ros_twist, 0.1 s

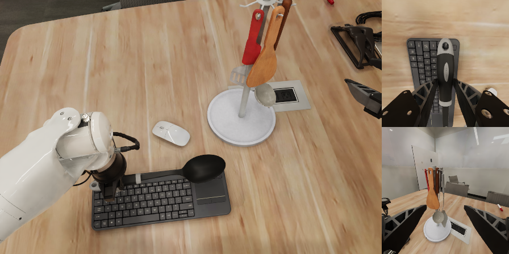R 461 -369 345, 84 51 -17, 52 -85 0, 82. L 430 139 79, 10 -11 -99, 100 0 10, 30. Camera 95 16 800, 54 -8 -84, -14 -99 0

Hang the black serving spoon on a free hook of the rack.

right_twist: {linear: {x: 0.000, y: 0.000, z: 0.000}, angular: {x: 0.00, y: 0.00, z: 0.00}}
right_gripper: {position: 0.082}
left_twist: {linear: {x: -0.003, y: 0.004, z: -0.013}, angular: {x: 0.00, y: 0.00, z: 0.00}}
left_gripper: {position: 0.000}
